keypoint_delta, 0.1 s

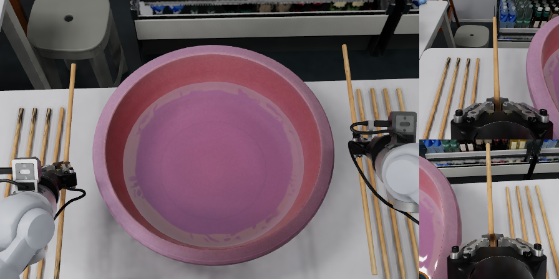R 307 1022 517, -4 83 56, 100 4 2, 9. L -296 1033 471, 0 75 66, 100 -2 3, 8. Camera 1150, 0 89 45, 100 0 0

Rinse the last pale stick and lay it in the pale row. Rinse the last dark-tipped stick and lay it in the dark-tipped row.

R519551478512507492494505492 L483549473493506494509505495
